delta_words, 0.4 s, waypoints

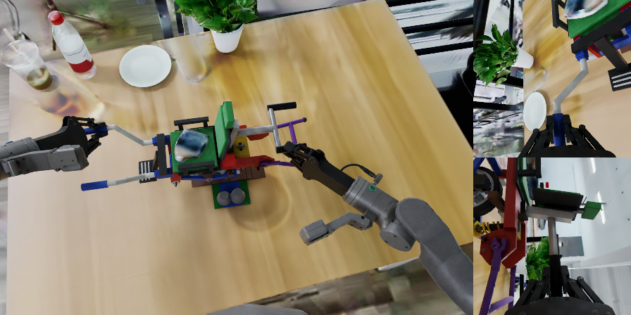R 104 661 331, -79 0 61, 0 -100 0, 14. L -286 681 388, 63 48 61, 13 71 -69, 13. Camera 878, 0 90 43, 100 0 0

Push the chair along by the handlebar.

R left 122 down 10 near 20 tipaway 0 close 14 L left 122 down 11 near 18 tipaway 0 close 13
